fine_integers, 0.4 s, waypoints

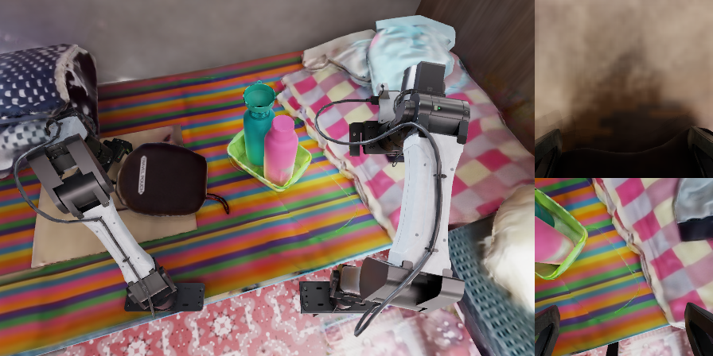R 278 -271 320, 47 1 -88, 1 -100 0, 98. L 382 426 42, 14 -17 -97, 91 -36 20, 98. Camera -118 -21 847, 50 -2 -86, 0 -100 2
27827,-27131,32002,-30461,-215,-7590,9820,38225,42586,4181,24185,16281,318,9820

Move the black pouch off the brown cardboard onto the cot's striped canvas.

27831,-27131,32007,-30459,-215,-7595,9820,34970,35889,5071,24762,15596,321,9820
